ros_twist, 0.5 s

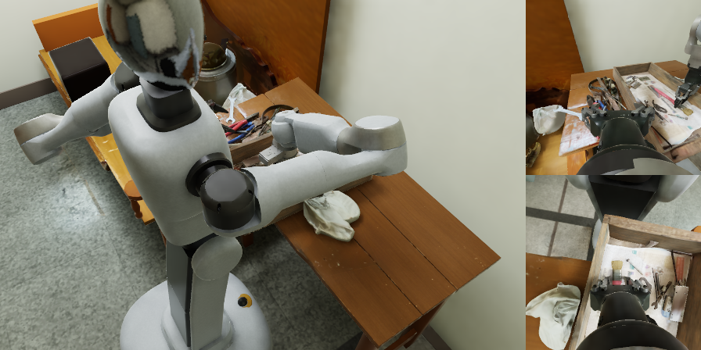R 275 24 19, -17 -3 -99, -16 99 0, 41. L 294 327 124, 78 -24 -58, -28 -96 1, 102. Camera -206 -668 1130, 35 55 -76, 85 -53 0

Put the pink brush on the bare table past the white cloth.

right_twist: {linear: {x: 0.001, y: -0.002, z: 0.007}, angular: {x: 0.00, y: 0.00, z: 0.00}}
right_gripper: {position: 0.000}
left_twist: {linear: {x: 0.000, y: 0.000, z: 0.000}, angular: {x: 0.00, y: 0.00, z: 0.00}}
left_gripper: {position: 0.102}
